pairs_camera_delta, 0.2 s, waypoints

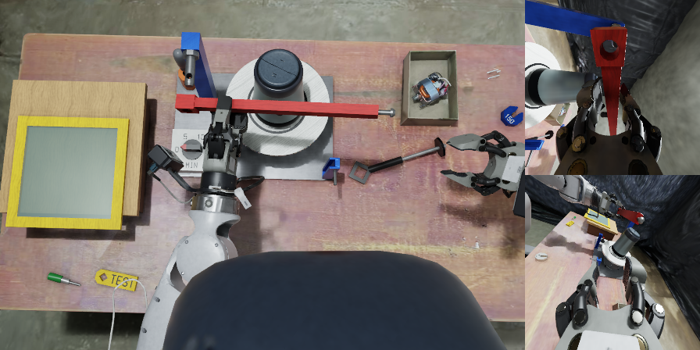R 302 -26 798, -99 -12 9, 10 -96 -28, 44. L -57 -112 800, 10 -99 14, -19 -16 -97, 26. Camera 1067, 0 -17 -98

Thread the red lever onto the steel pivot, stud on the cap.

R: position x=+0 y=+0 z=+0 grip=+2 | L: position x=+4 y=-4 z=-1 rotation rx=-1.1 ry=-5.1 rz=-2.1 grip=-26
